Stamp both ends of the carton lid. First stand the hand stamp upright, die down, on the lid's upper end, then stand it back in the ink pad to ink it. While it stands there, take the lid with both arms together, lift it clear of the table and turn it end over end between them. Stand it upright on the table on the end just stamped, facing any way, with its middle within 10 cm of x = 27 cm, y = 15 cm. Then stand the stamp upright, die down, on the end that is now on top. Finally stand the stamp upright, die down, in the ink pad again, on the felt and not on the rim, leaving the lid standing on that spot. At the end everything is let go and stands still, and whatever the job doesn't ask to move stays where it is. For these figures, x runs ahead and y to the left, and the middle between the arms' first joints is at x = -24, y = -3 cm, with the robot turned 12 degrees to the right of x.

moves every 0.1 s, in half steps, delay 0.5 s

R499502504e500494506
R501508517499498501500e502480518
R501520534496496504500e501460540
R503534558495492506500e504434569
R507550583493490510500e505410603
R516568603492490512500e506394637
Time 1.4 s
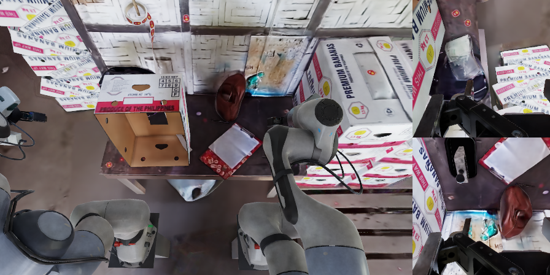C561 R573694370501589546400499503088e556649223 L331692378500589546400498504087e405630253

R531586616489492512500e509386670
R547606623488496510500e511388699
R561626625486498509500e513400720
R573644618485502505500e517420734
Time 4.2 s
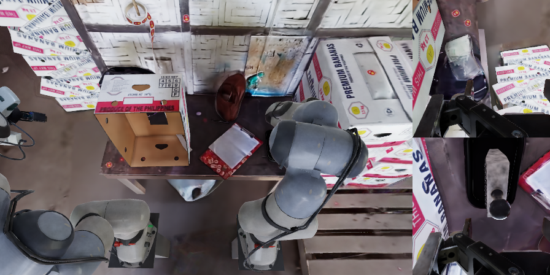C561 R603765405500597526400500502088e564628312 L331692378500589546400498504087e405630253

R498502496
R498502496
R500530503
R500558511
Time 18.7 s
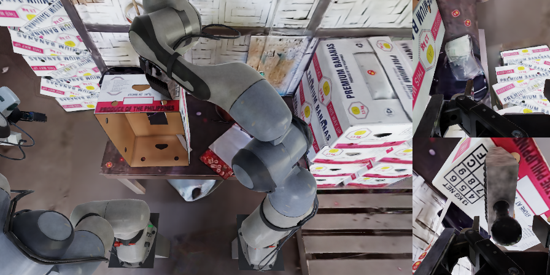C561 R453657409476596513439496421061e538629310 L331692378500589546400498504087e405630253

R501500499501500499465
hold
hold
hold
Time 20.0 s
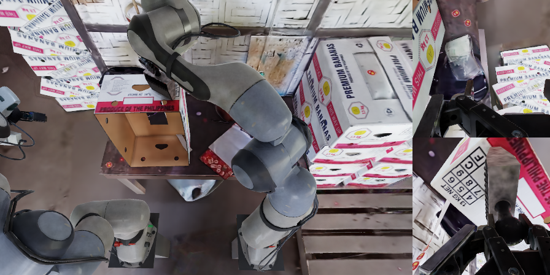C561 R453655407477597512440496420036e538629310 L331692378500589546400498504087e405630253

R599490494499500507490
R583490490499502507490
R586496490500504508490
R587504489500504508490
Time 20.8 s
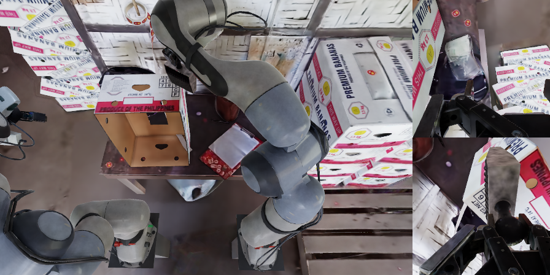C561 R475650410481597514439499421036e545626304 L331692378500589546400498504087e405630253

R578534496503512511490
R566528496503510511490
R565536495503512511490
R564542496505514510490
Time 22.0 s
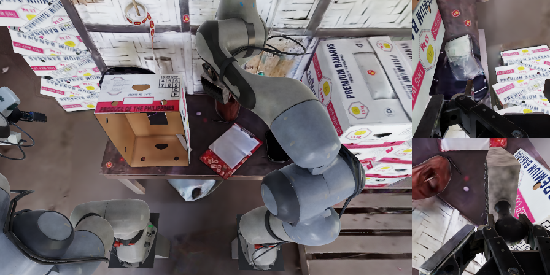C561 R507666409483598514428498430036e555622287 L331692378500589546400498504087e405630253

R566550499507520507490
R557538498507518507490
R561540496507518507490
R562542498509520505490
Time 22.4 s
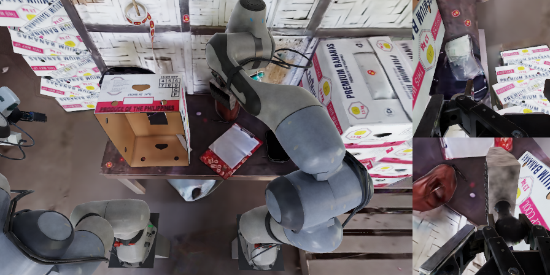C561 R516676409484597515423498436036e557622283 L331692378500589546400498504087e405630253

R569548499509522505490
R559536498507520504490
R562538498507520504490
R565540498507522504490
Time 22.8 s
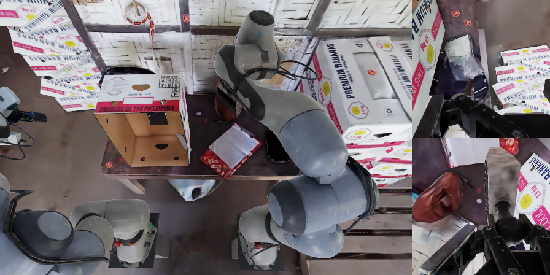C561 R524685409485597517419497441036e558622280 L331692378500589546400498504087e405630253

R572546499509524503490
R564536499509522503490
R566538499507522501490
R569538499507522501490
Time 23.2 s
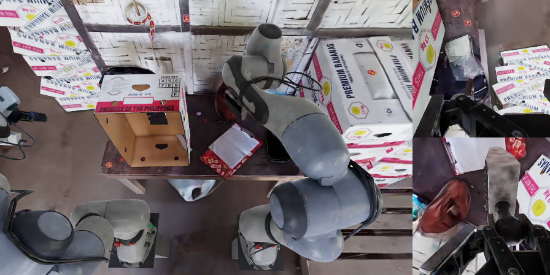C561 R532693409485597518416497446036e558622278 L331692378500589546400498504087e405630253

R575544499507524501490
R565534501508520500490
R568538500508520500490
R571542503507522498490
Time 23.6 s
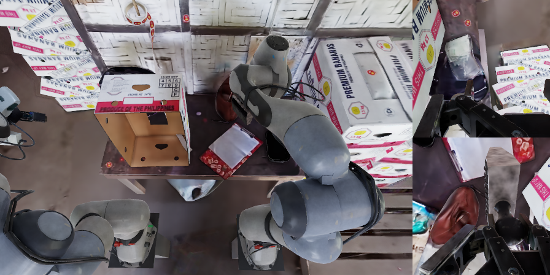C561 R541703409486597519412497453036e559622277 L331692378500589546400498504087e405630253

R578548504507524498490
R568538506507520498490
R571544509506520497490
R574548512506522497490
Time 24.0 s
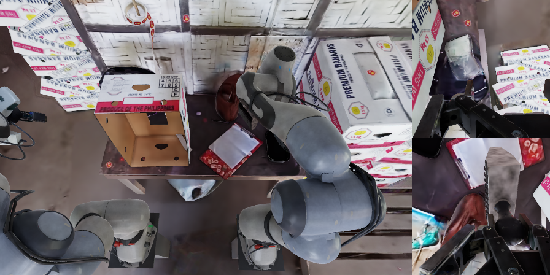C561 R548710408487597520409496460036e559622277 L331692378500589546400498504087e405630253

R581554513506524497490
R571544515506520497490
R574548512506520497490
R575550513506522497490
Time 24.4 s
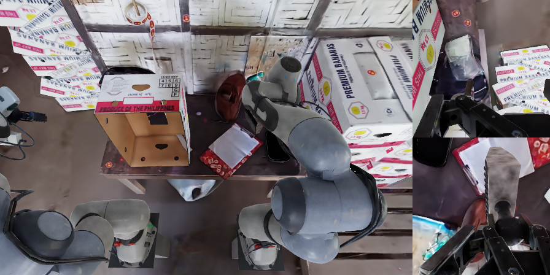C561 R557719407489597522406496467036e559622278 L331692378500589546400498504087e405630253

R582554511506522497490
R570544510506520497490
R573546510504520498490
R574548512504522498490
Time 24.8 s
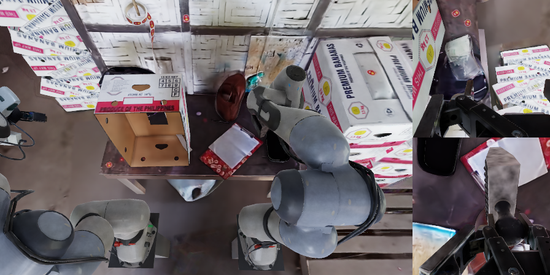C561 R565728407491597523403497475036e560622282 L331692378500589546400498504087e405630253

R580554511506524500490
R570544510506520500490
R570548510506522500490
R570550510507522501490
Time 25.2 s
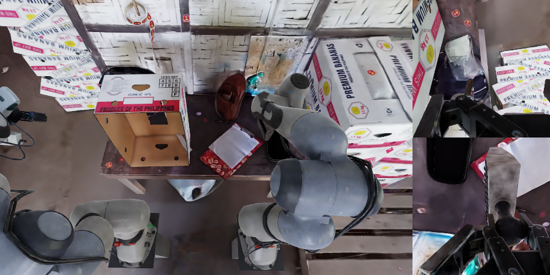C561 R574737407493597524402498482036e560622287 L331692378500589546400498504087e405630253

R571552512507524501490
R567546510507520501490
R563542509507518501490
R556532511507516501490
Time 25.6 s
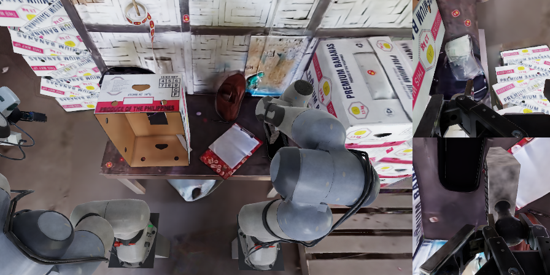C561 R583746407497597523401499489036e561623294 L331692378500589546400498504087e405630253

R551524512507514501490
R549516512506512500490
R544510514506510500490
R540506516507510501490
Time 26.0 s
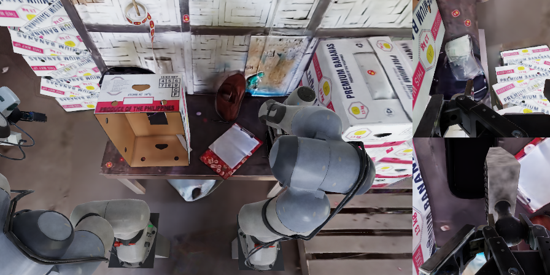C561 R590754407499597524400499498036e562624301 L331692378500589546400498504087e405630253

R539504517507510501490
R539504517507510501490
R539504514506510500490
R539504514507508498490
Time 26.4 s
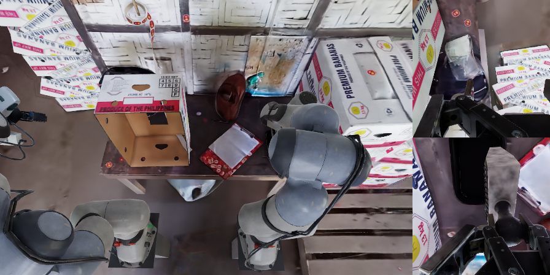C561 R594759406500597524400499502036e563625305 L331692378500589546400498504087e405630253

R535500516507508498490
R530496515507506498490
R527492515507506501490
R525490515507506501490
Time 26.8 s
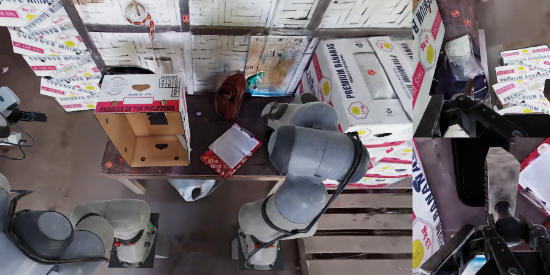C561 R597761406500597524400499504036e563626308 L331692378500589546400498504087e405630253

R525488515507506501490
R523488513506506500490
R520490511506504500490
R513494507
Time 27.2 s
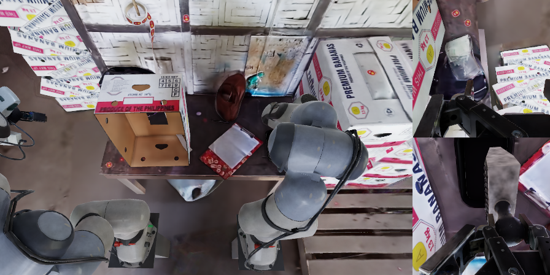C561 R598763406501597524400499505036e563627310 L331692378500589546400498504087e405630253

R504498504
hold
R496502502
R496502502
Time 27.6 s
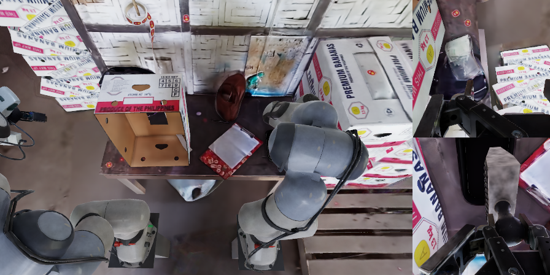C561 R600762407501597526400499507036e564627310 L331692378500589546400498504087e405630253

hold
hold
hold
hold
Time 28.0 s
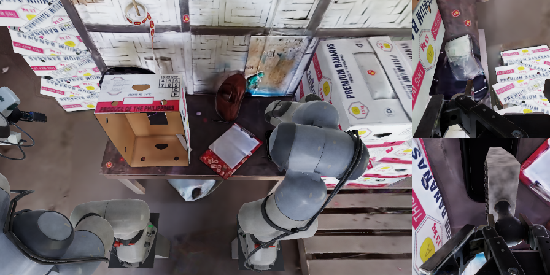C561 R601761408501596527400499507036e564627310 L331692378500589546400498504087e405630253

hold
hold
hold
hold
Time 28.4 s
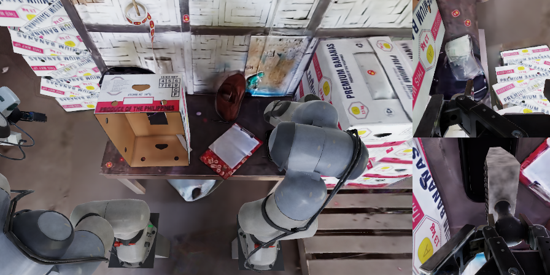C561 R601762408501596527400499507036e564627311 L331692378500589546400498504087e405630253

R506528500
R514558500499502501490
R521578501
R520592502
R516594504
R507580507
R504564507
R502544507
R503530506
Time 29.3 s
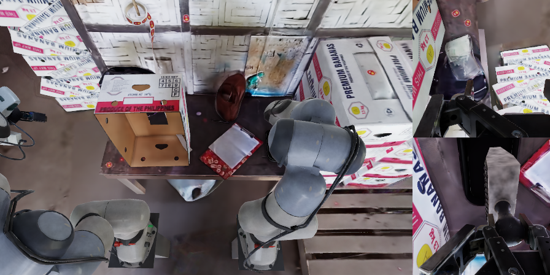C561 R602768407500596527400497508036e565629315 L331692378500589546400498504087e405630253

R502514504
R503508500
R501506496
R501506496
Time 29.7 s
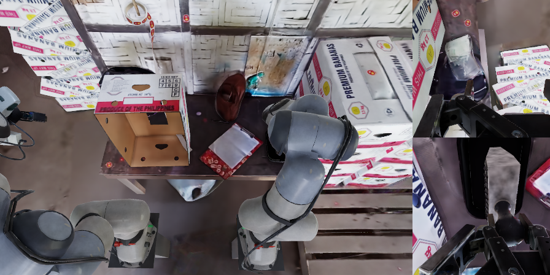C561 R603780407500597526400498508036e567634325 L331692378500589546400498504087e405630253

R501506496500500500531
R501506496500500500531
R501506496500500500531
R500508494497500500521
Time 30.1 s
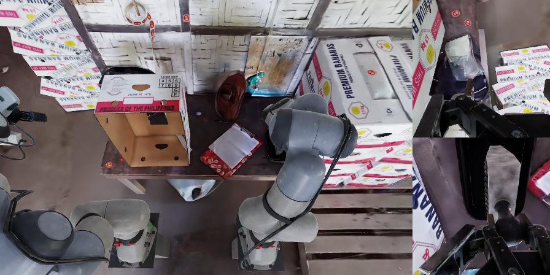C561 R603782409500596527400498508036e568636327 L331692378500589546400498504087e405630253

R498508496497500500508
R498508496
R497504497
hold
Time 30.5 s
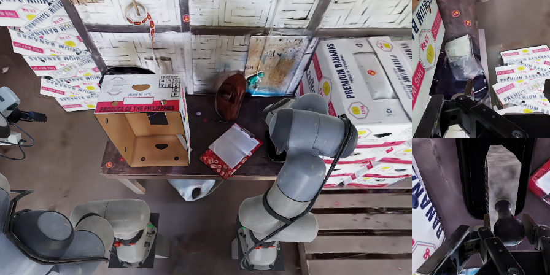C561 R604782409500596527400498508052e569636327 L331692378500589546400498504087e405630253

hold
hold
hold
hold
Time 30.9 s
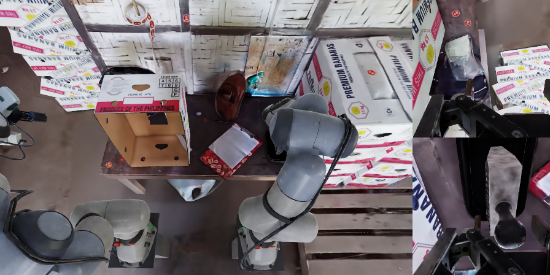C561 R604783408500596527400498508067e569636327 L331692378500589546400498504087e405630253

R501470499500500500522 L506512508504508496500
R501440499500500500522 L512526514510516490500
R497412497500500503520 L518538522514522485500
R491418495500500503507 L518532522512518487500
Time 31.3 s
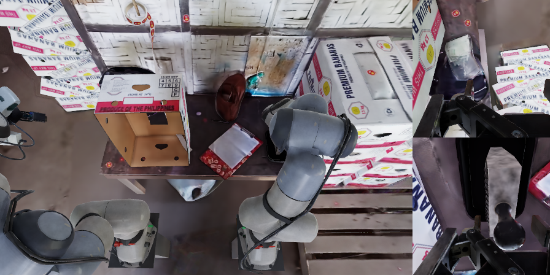C561 R603783408500596527400498508067e569636328 L331692378500589546400498504087e405630253

R478408491502498507500 L521534528515520484500
R470406483503494508500 L527536533518524484500
R467410477503492508500 L528538534519526482500
R443426477509486514500 L530546539522530479500
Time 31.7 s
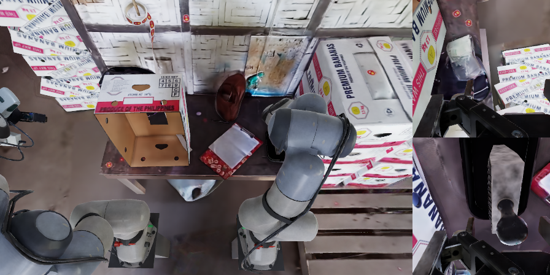C561 R605781409502597526400500508085e567636326 L331693378502588547400499508087e403630253

R419444476513478521500 L533550541523532475500
R420464477513478521500 L528540537520528478500
R409478483516474523500 L528540540520528475500
R405486488518474525500 L531536543520530472500
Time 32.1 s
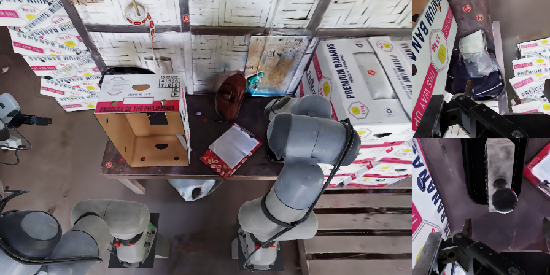C561 R603767412499596528400497507088e565631318 L333700381515585551402506520087e396632253

R420488489516478521500 L528524537518526475500
R418486492518476522500 L532530539513528471500
R412484492521474525500 L538532541513530466500
R423482491519478521500 L534522537512524470500
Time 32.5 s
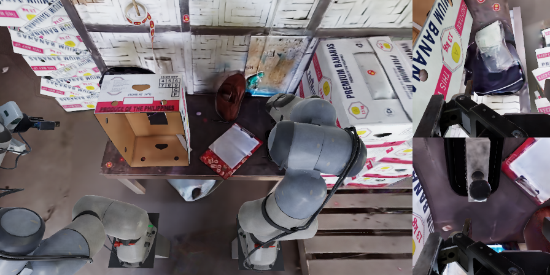C561 R594761411488594532401488498088e563627311 L337709385531578554407513534087e387634256

R421478494521476522500 L535528541509524464500
R413478493523476525500 L543530545506524459500
R426478494521480522500 L538520538507520463500
R423478494522478523500 L538524544503518459500
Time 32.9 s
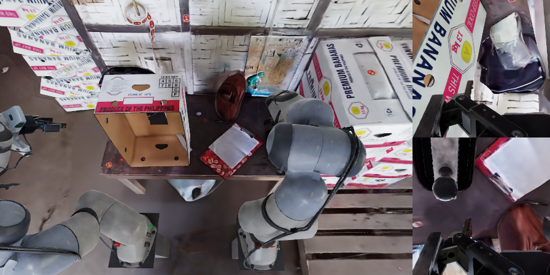C561 R583762411476590536403479486088e563627311 L340716389544573552413520545087e379637260

R416480496522476523500 L541526544497516453500
R428482495520480519500 L532520536497512459500
R423486497522480520500 L532522539489508457500
R416488499523478525500 L534524540483506457500
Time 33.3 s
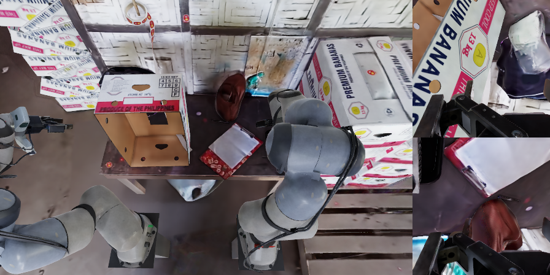C561 R570762412460583539409469471088e562627311 L345725393560567544423534554087e368641269

R431492498521482522500 L527516533483504462500
R428496501521480522500 L525520535479504464500
R422496504522478523500 L527522533475502463500
R434496507519482521500 L521516528478502468500
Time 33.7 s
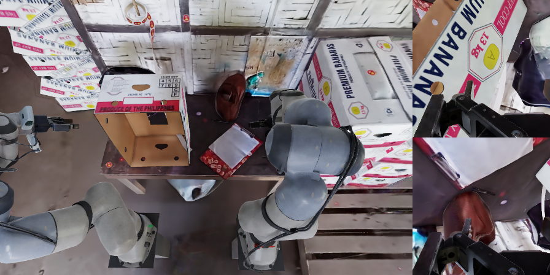C561 R560760412448576540416464460088e562627311 L350731396571560537432545558087e359647275

R428494512521482522500 L519520529473502467500
R423494518523480525500 L522522529471502467500
R436492519523484522500 L516518523474502473500
R430494519522482523500 L518522528472502471500
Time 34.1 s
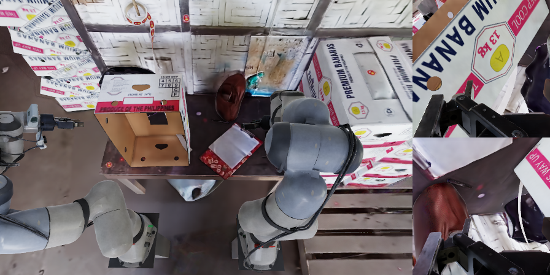C561 R547759411434565538427458446088e562628313 L355735400581551529442563552087e352654283

R423494521523480525500 L521526528468502470500
R436494522522484523500 L516522523474502473500
R429494524523484525500 L519524526471502470500
R423494524524482527500 L521526528466502469500
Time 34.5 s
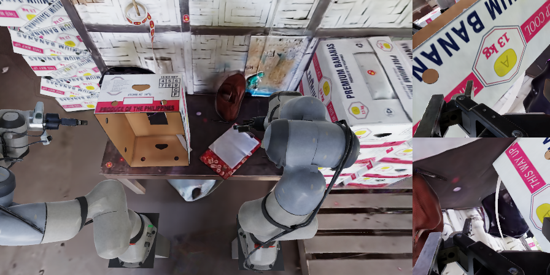C561 R537758410425556535437456436088e562629316 L358738402586546522450574544087e348659289

R436492522522486523500 L515522525472500471500
R429492524523484525500 L517524529471500470500
R423492524524482527500 L521524530468500467500
R434490523521486525500 L516518526472500471500
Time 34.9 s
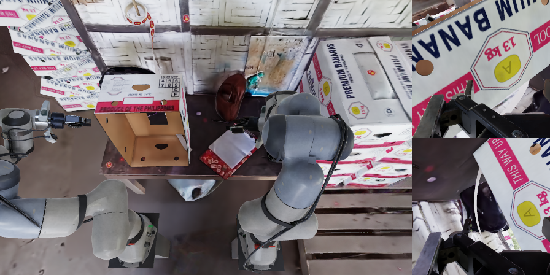C561 R524758411415544529451455425088e562633323 L361742404591538514459586531087e345666296

R429490527522484526500 L521520530471500470500
R422490525524482527500 L521520533468498467500
R434488523521486525500 L518512531473498470500
R431490524521486525500 L518514531473498470500
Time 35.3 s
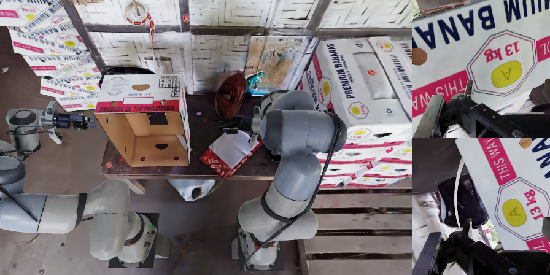C561 R515758411409534522464457417088e562637329 L364746406594532509467593518087e343672301

R434490521521486525500 L517512529473498470500
R436488519521486525500 L515510528473498470500
R451490517516490521500 L512506525479498475500
R458492516515490516500 L509504525482498478500
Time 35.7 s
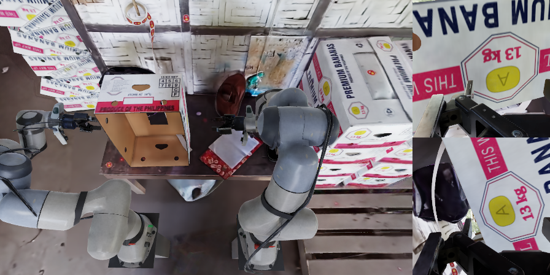C561 R504758412404523514478460411088e562642336 L367750407597523504476597504087e341680307

R465490514513492515500 L508502524484498479500
R466488512515492514500 L508500521485498481500
R469488510513492512500 L506498520488498481500
R472490507512492511500 L506498520489498482500
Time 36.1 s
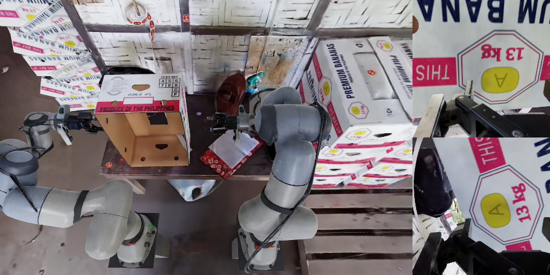C561 R494757413401512507490465407088e562648343 L370754409599515501486599491087e341687312

R475490504512492511500 L505498518489498482500
R475490504512492511500 L505498518491498483500
R476490502510492510500 L505498518491498483500
R480490504510494507500 L505496518492498485500
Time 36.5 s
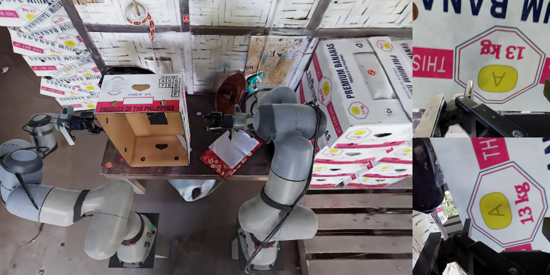C561 R489758414400506503495468406088e562653346 L371756411600510500491598483087e341691315

R486490503510496507500 L503494517494498486500
R492490503509496505500 L503492514495498487500
R496488502509498505500 L502492513497498489500
R497490500507498504500 L502490513498498490500
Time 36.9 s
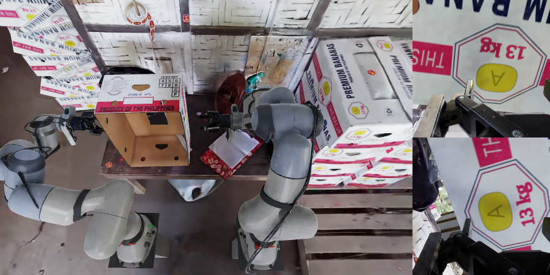C561 R486757414400503500499470405088e561655348 L372757411600506500494598479087e341694316

R497488500507498504500 L502490513498498490500
R499490501504498504500 L500494511498498490500
R500492503 L500498508498498493500
R503496503 L500500506
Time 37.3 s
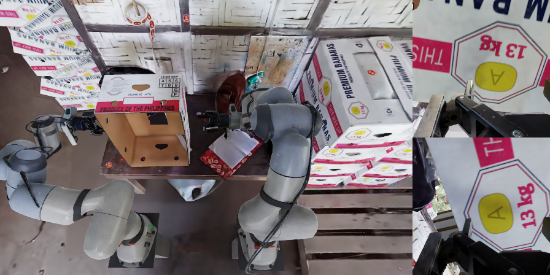C561 R484758415400502498501471404088e561657349 L373757412600505499495597477087e341695317

R506498503
R504500501 L500496500
L500494500
L500494500
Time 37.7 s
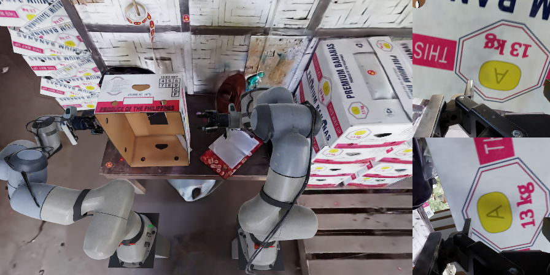C561 R483757415400501497503473404088e561657349 L373756413600501500499597476087e341697317

L501494499
L500496497
hold
L500500497
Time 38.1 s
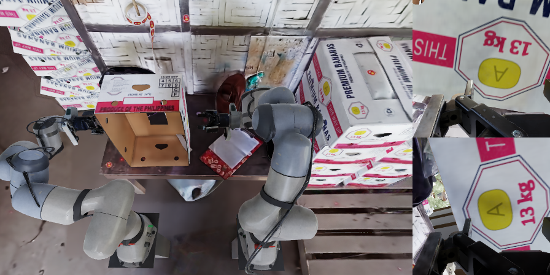C561 R484756415400500497503474404088e562657350 L373757414600499501501597476087e341698318

L500500494
R474500498 L530500498
R450500497500502500500 L561502499
R432502497 L584502501500502503500
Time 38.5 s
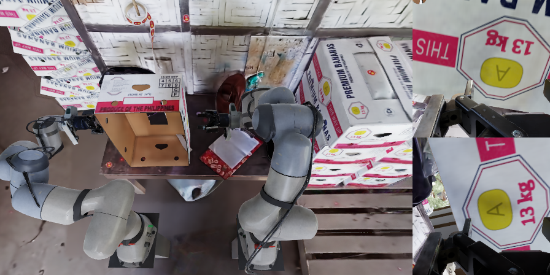C561 R484756415400499497503474404088e562657350 L373756414600499501501597476087e341698318

R431506501 L585504497
R438508508500508497500 L573502492
R451508514500510497500 L553502487
R461506518500510497500 L539500485
R466502512500508500500 L535500483502500504500
R465498508499506501500 L535498483501502501500
R456494500499504504500 L542498484503506500500
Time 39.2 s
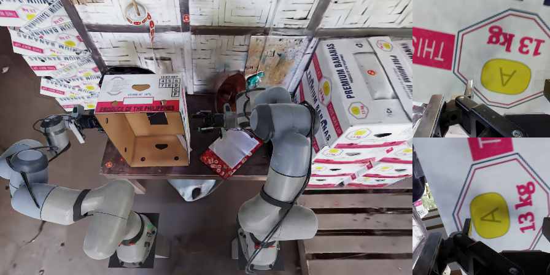C561 R476755412400499494506474404088e560657350 L382756416600498499502597476087e342697318

R447492492499502504500 L549498486501508499500
R433486484499498507500 L565496484503510497500
R418480473500496508500 L579494480503514494500
R404472465499492510500 L591488478503518491500
